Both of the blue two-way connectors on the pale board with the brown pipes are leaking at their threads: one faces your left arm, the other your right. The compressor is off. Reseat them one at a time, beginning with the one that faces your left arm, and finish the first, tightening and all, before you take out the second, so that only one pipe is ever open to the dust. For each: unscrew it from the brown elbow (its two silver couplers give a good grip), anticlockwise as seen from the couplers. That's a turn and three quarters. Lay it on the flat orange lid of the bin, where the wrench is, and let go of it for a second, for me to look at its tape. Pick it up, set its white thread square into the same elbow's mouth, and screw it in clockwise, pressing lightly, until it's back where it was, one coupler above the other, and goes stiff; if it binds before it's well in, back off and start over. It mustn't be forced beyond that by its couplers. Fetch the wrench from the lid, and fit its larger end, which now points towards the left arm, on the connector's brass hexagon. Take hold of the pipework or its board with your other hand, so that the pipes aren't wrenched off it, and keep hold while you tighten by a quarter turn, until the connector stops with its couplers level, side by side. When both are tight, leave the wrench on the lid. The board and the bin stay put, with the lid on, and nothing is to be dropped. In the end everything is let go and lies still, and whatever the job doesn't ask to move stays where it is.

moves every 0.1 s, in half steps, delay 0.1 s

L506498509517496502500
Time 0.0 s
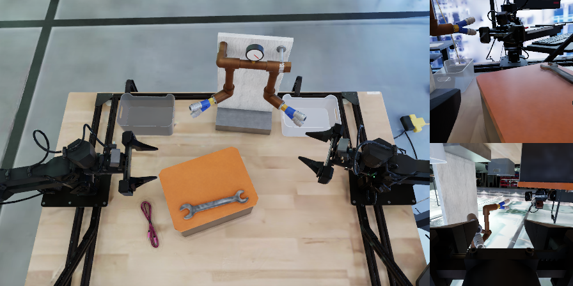C565 R567708348406507535465502406080 L461705333600500503503512401080

L511496516533492506500
L523488539565482511500
L536484556588476517500
L543476575601468522500
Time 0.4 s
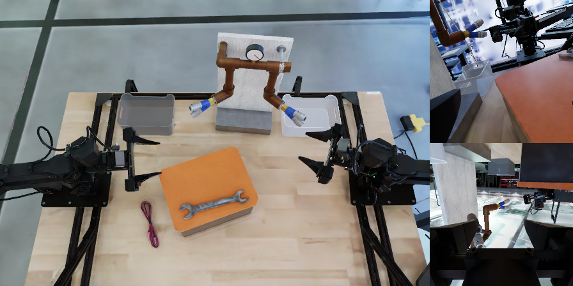C565 R567708348406507535465502406080 L464703338599503512509542410080

L545472587600464524500
L545470596597460527500
L546470599595458530500
L547476587578464526500
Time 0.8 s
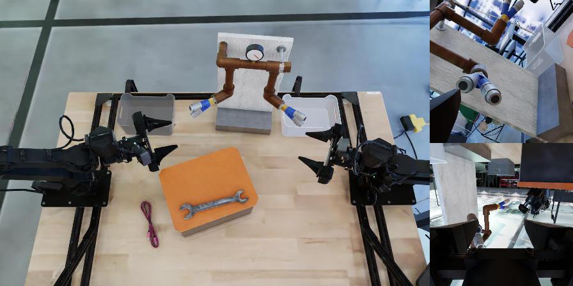C565 R567708348406507535465502406080 L473698355592505538511591461080

L548484578560470523500
L538494548531484514500
L526496526512494505500
L511502509
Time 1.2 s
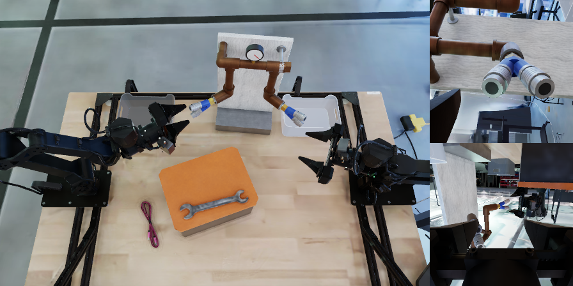C565 R567708348406507535465502406080 L482694368584500554502600497080

L503500503
L500500500
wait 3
L512500507500500500492
L522500513499500498492
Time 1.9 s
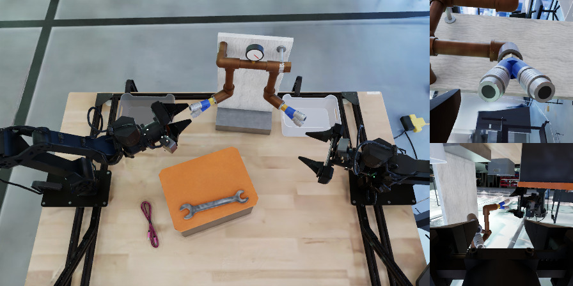C565 R567708348406507535465502406080 L483695369584500554502600497079

L527500515499500498493
L524500512
L514498506500500500460
L505500503500500500460
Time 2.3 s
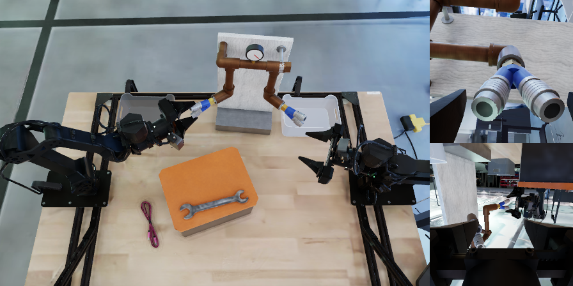C565 R567708348406507535465502406080 L488695371584499554503600497066

L500500500500500500460
L500502500500500500460
L501500502500500500460
L500502500500500500460
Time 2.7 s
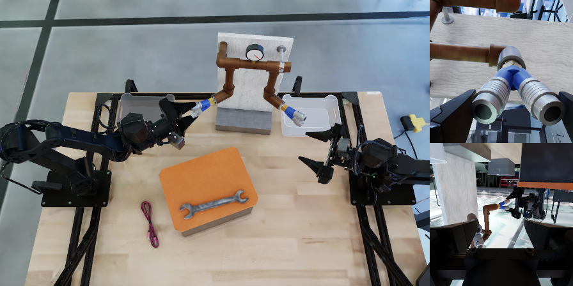C565 R567708348406507535465502406080 L488695371584499554503600497059

L500500500475502484490
L500502500452502470490
L500500500417504446490
L499500498392504432490
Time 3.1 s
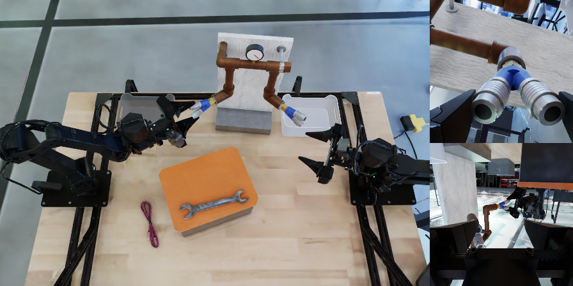C565 R567708348406507535465502406080 L488695372584499554517595475059

L498500499379506423490
L498500499381506423490
L498502501382504424490
L498502501380504425490
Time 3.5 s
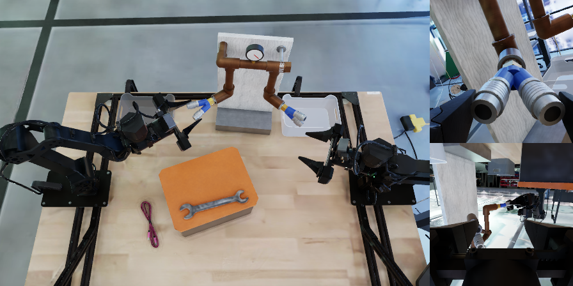C565 R567708348406507535465502406080 L487697372584498554552529419059

L498500499381506423490
L499500498381506423490
L498502501382506424490
L498500501382504424490
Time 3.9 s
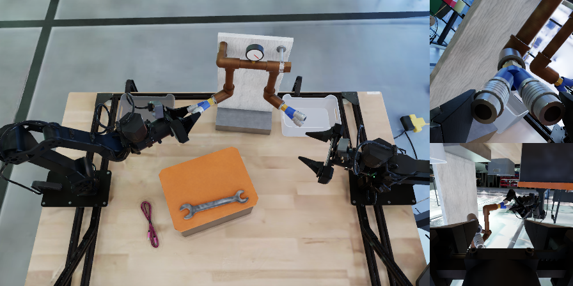C565 R567708348406507535465502406080 L488697370584498554541435435059

L498500501394504432490
L499500498405504439490
L500500500447502467514
L500500500482500488512
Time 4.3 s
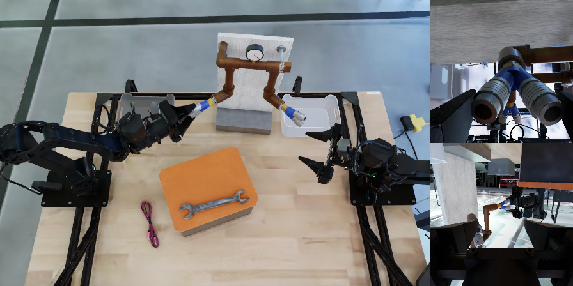C565 R567708348406507535465502406080 L488697369584499555501400496059

L498498501502500499510
hold
hold
hold
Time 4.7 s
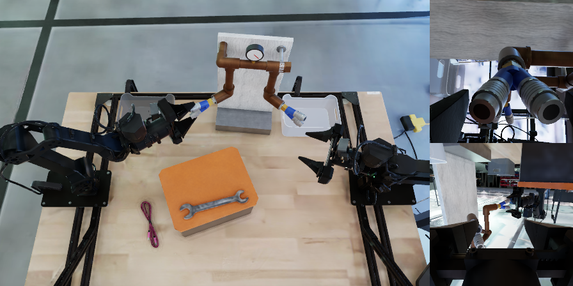C565 R567708348406507535465502406080 L488697369584499555499400499069

L500502500586496557500
L500500500674492612500
L500498500719490641500
L501498502716492638500
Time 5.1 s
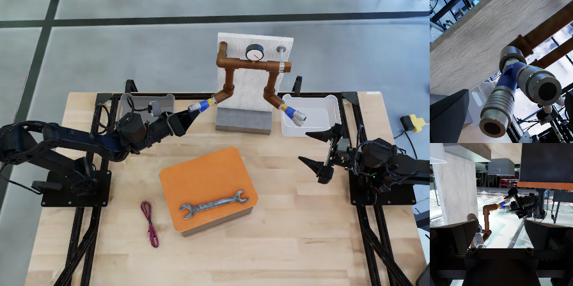C565 R567708348406507535465502406080 L487698370584499554542439433069

L501498502711492635500
L500500500709490634500
L500500500666492606500
L500498500625494580500
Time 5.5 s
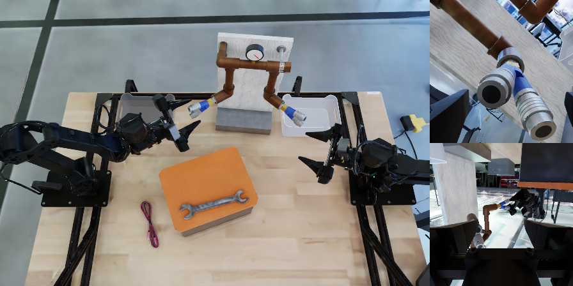C565 R567708348406507535465502406080 L487696371585499553527587459069

L501498502560498537460
L500502500518500514460
L500500500498500501460
L500500500500500500460
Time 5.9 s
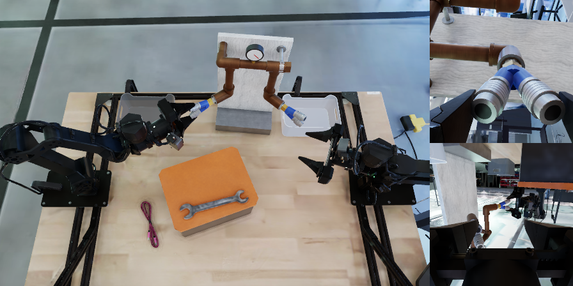C565 R567708348406507535465502406080 L487695371584499553503600497058

L500502500500500500460
L500502500480500487490
L499502498458502474490
L499500498427504454490
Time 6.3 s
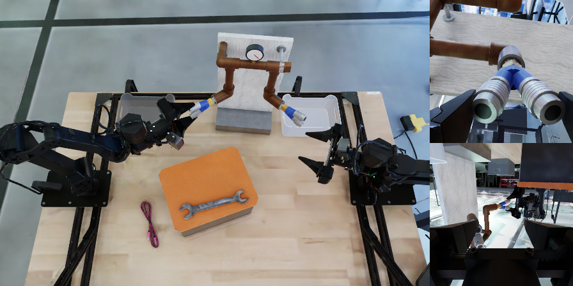C565 R567708348406507535465502406080 L487695371584499554508599489058

L498500499407504440490
L499500498397504435490
L500502500399504434490
L498500499399504432490
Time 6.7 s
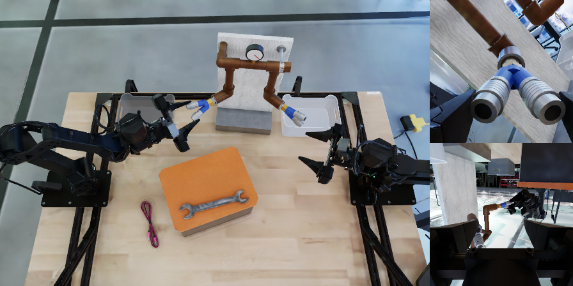C565 R567708348406507535465502406080 L486696371584499554542563435058

L498500499397504433490
L499500498397506435490
L498498501399504434490
L498498501399504434490
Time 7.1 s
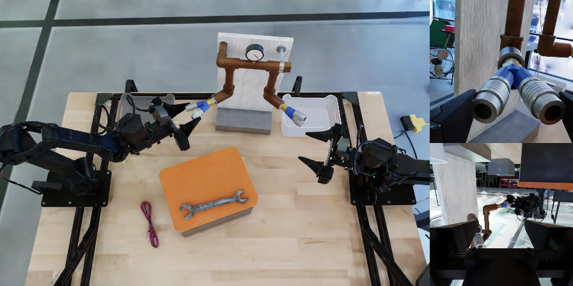C565 R567708348406507535465502406080 L487697371584499554553482417058

L498498501397504433490
L498500499397504433490
L498500501399504434490
L499498498409504440490
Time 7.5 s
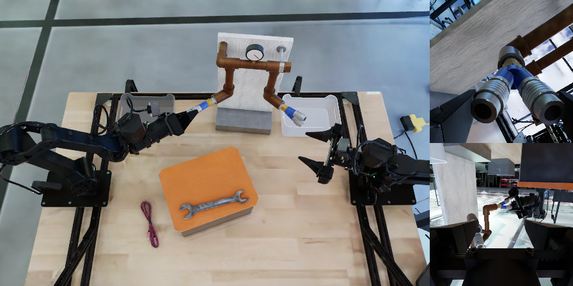C565 R567708348406507535465502406080 L487698369584499554527414456059

L499500498417504448490
L500500500455502471490
L500498500485500490490
hold
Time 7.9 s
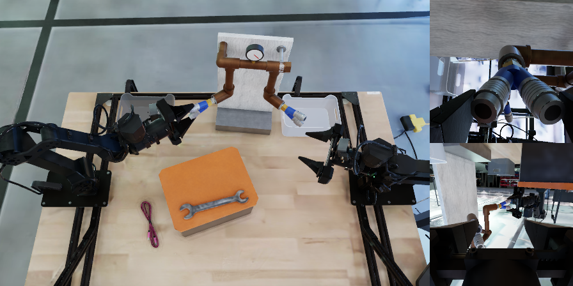C565 R567708348406507535465502406080 L487697368584499554499400500059

hold
hold
hold
L500500500500500500514
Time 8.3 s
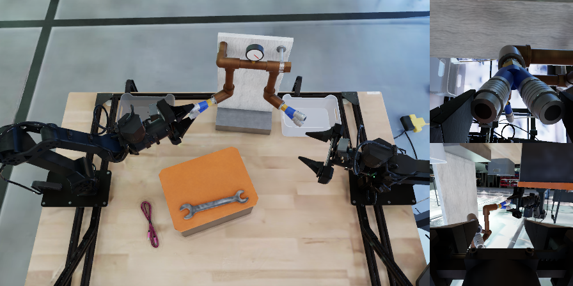C565 R567708348406507535465502406080 L487697368584499554500400499059

L498502501500500500512
L500500500500500500511
hold
hold
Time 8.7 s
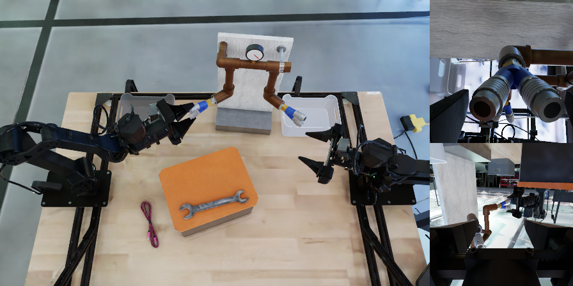C565 R567708348406507535465502406080 L487697368584499555500400499069

hold
L500500500588496555500
L500500500673492610500
L498500501717490640500
L500500500714490638500
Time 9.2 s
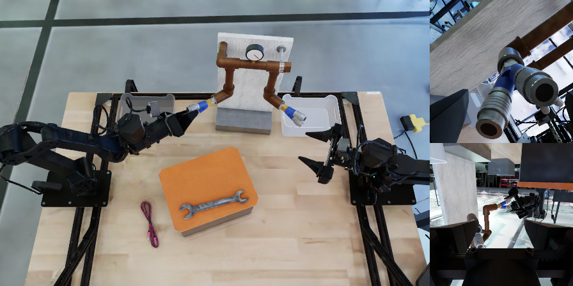C565 R567708348406507535465502406080 L487698370584498554542438433069

L502500499709492636500
L500500500709490636500
L500500500666492608500
L500502500623494578500
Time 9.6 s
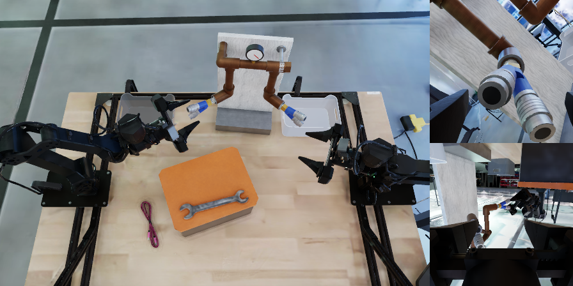C565 R567708348406507535465502406080 L486695371585499553527587458069

L500502500558498538460
L500502500518500514460
L500500500498500501460
L500502500500500500460
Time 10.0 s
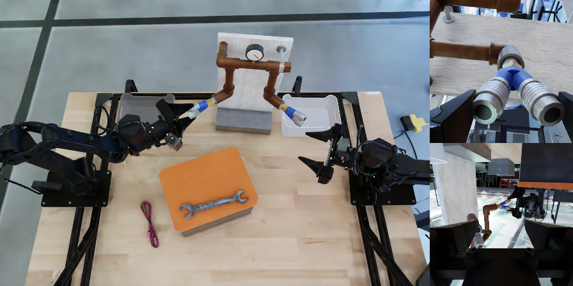C565 R567708348406507535465502406080 L486695370584499554503600496058

L502500499500500500460
L500502500477502485490
L500500500457502470490
L499500498422504451490
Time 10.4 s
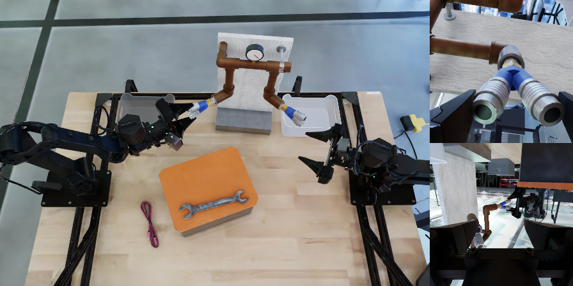C565 R567708348406507535465502406080 L486695370584499553509599487058

L499500498400504436490
L499500498389506429490
L500500500389504429490
L498500501389504429490
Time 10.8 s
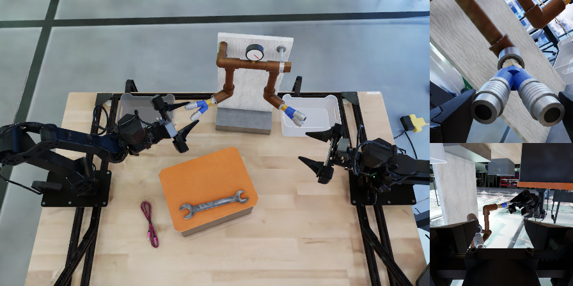C565 R567708348406507535465502406080 L486696371584499554545556431058

L499498498389504429490
L498500501389504429490
L498498501389506427490
L498502501389506429490
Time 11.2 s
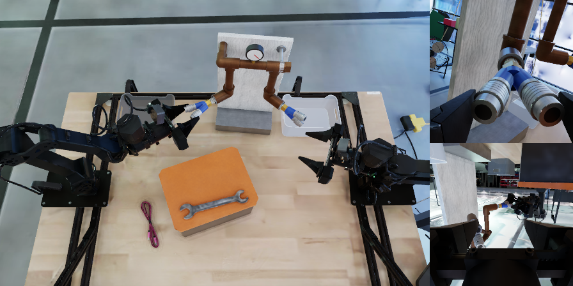C565 R567708348406507535465502406080 L486697370584499554551468420058

L499500498389504429490
L499500498389504429490
L499500498389504429490
L498500501389506429490
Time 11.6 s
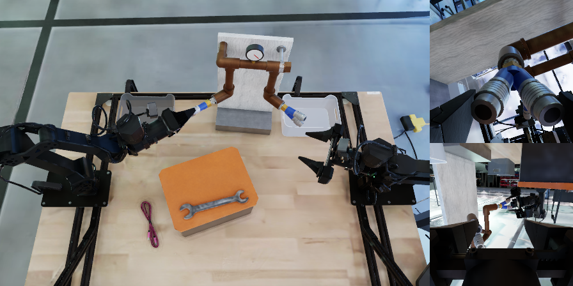C565 R567708348406507535465502406080 L486697368584499555516405474058

L498500501391506428490
L498500499389504429490
L499502498390504431490
L500500500389504429490
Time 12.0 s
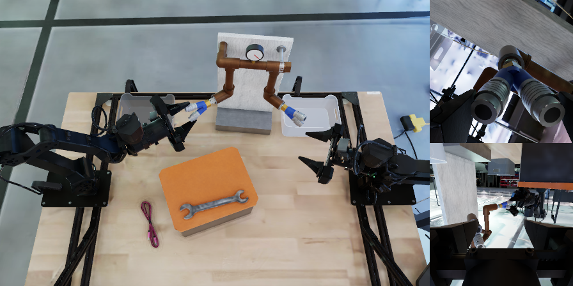C565 R567708348406507535465502406080 L487696367584500555468418548058

L499500498389506429490
L498500499412504443490
L498498501434502456490
L492500494469502479490
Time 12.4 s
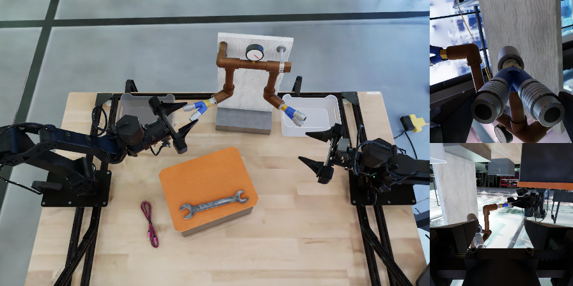C565 R567708348406507535465502406080 L486695367584500554446485583058

L483500490490500492490
L473500485
L469502479
L480500487
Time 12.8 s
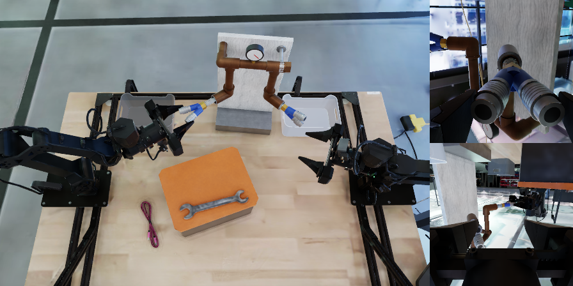C565 R567708348406507535465502406080 L482696365584500554446496584058

L493498496
hold
hold
hold
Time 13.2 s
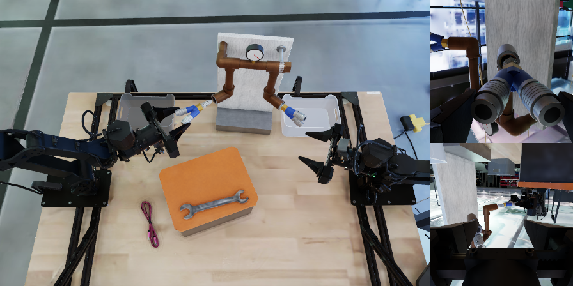C565 R567708348406507535465502406080 L480696364584500555445496584058

L495496489510500506490
L488496478519498509490
L484492457552494529490
L486488440579490545490
L487484431594490555490
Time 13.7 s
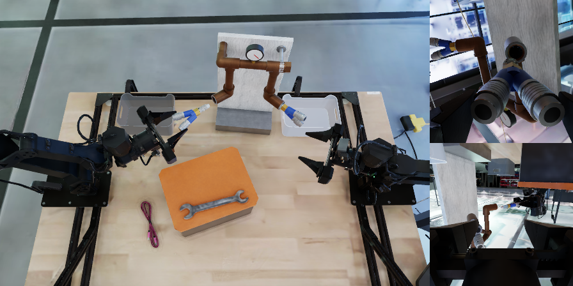C565 R567708348406507535465502406080 L478694356583497555448459575058

L487486429594492555490
L486492427592494558490
L488496425592496558490
L488508427591500558490
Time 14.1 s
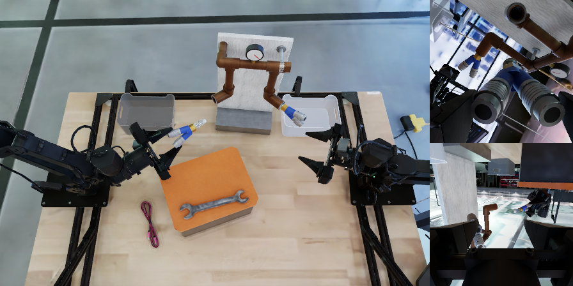C565 R567708348406507535465502406080 L476693343584493554470412536058

L491520428591504560490
L490534432591506560490
L489540437591506558490
L488542441592508556490
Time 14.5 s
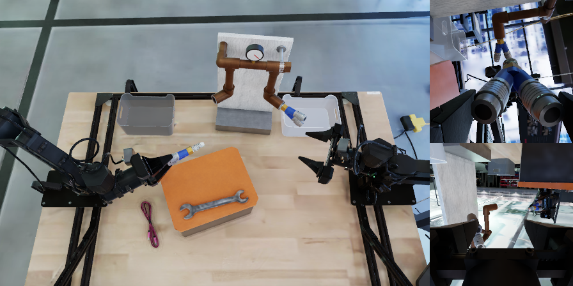C565 R567708348406507535465502406080 L474698329588496547509404474058

L489542445594508555490
L486544450595510553490
L484546450597512552490
L484554457591510546490
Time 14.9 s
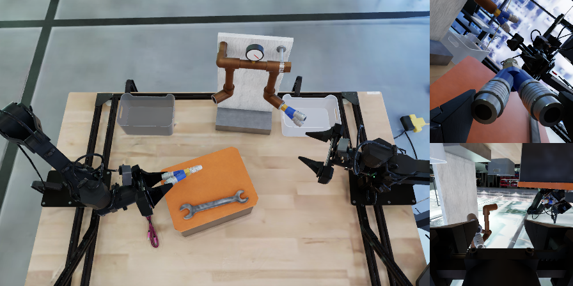C565 R567708348406507535465502406080 L470706319592501539534449421058

L485560459585512539490
L490554478552508523490
L494546493523504508490
L498530501
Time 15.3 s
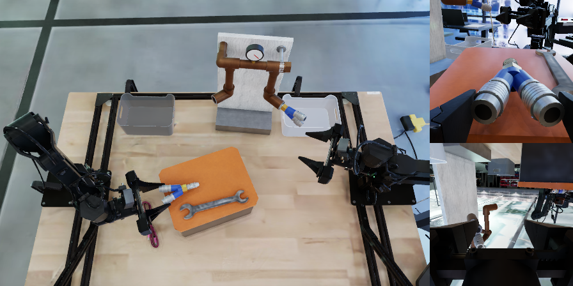C565 R567708348406507535465502406080 L468717313594505533533500406058

L498514501
L500508500502500501515
L501504502501498502515
L498502501501500502513
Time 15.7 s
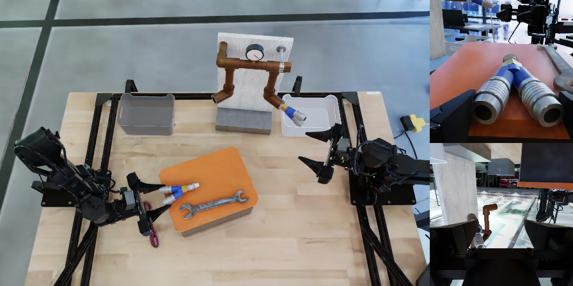C565 R567708348406507535465502406080 L468719313594504533533500406064

hold
hold
hold
hold
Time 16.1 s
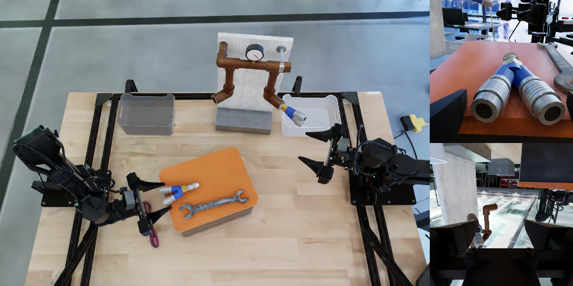C565 R567708348406507535465502406080 L467719313594504533533500406071

L500502500
hold
hold
hold
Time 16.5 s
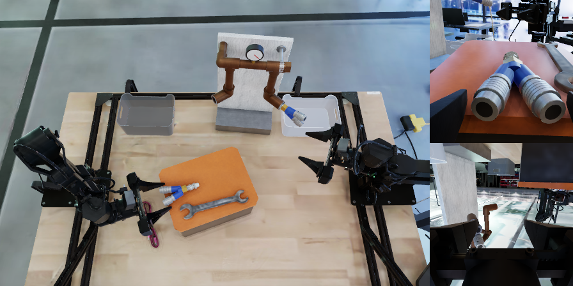C565 R567708348406507535465502406080 L467719313594504533533500406071

hold
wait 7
L500502500500500500460
L500502500500500500460
L500500500500500500460
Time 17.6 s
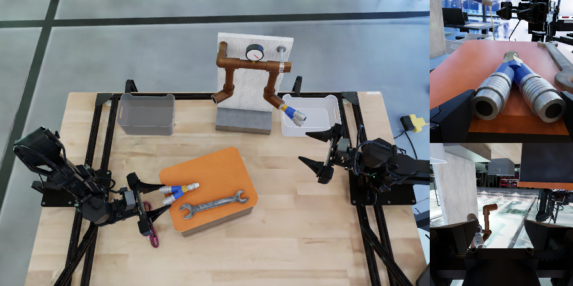C565 R567708348406507535465502406080 L467720313594504533533500406059

L500500500500500500460
L500500500500500500460
L500500500500500500460
L500492500
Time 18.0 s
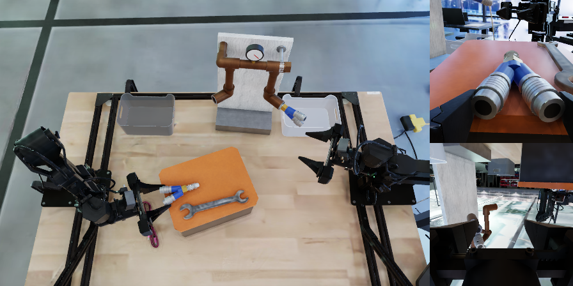C565 R567708348406507535465502406080 L467720313594504533533500406058

L500486500
L506460509478496489490
L509436516455494481490
L510436530427492468490
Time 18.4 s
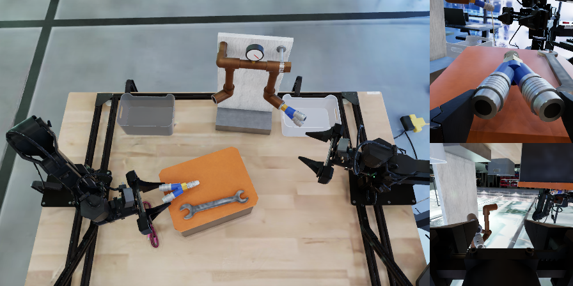C565 R567708348406507535465502406080 L468714314594504535535491407058

L511446539412492458490
L512452544403492450490
L510456545405492447490
L509458549407494447490
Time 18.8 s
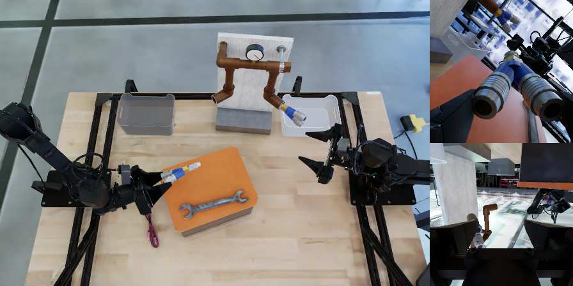C565 R567708348406507535465502406080 L471704322591498541526425440058

L508456552408494444490
L507456556409496442490
L506458559408498438490
L505468565410500437490
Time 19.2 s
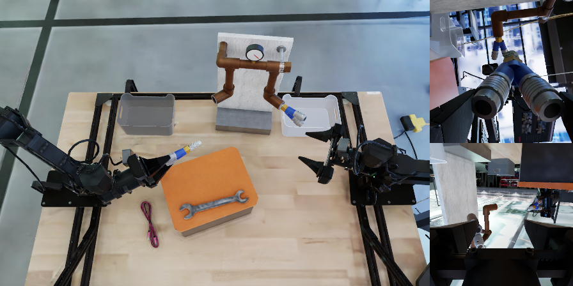C565 R567708348406507535465502406080 L473695333587491549491400499058

L504476569411502439490
L506488575409504442490
L508500575409508442490
L510508574408512444490
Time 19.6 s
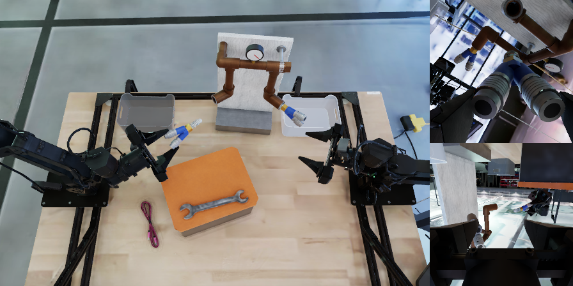C565 R567708348406507535465502406080 L475692345584489554458424550058

L510514574409514446490
L518512568421512455490
L525510562434512462490
L523502539463506479490
